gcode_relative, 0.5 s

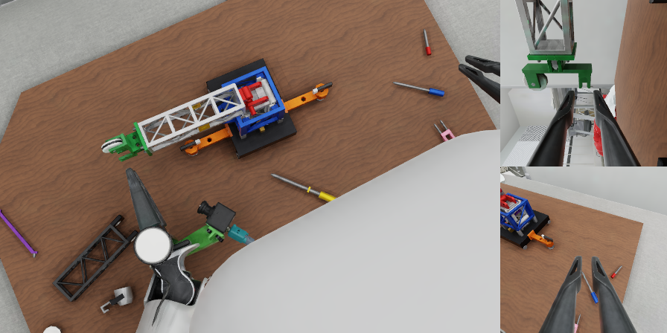R 243 -282 174, 85 37 -37, 40 -92 -1, 10. L 310 118 94, 100 -6 0, 0 1 -100, 19. Camera 151 45 817, 15 -8 -99, -45 -89 0

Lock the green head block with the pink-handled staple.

T1 G91 G1 X-20.1 Y-3.5 Z-12.0 A-4.7 B9.5 C-3.6 S26.7
T2 G91 G1 X0.0 Y0.0 Z0.0 A0.0 B0.0 C0.0 S18.2
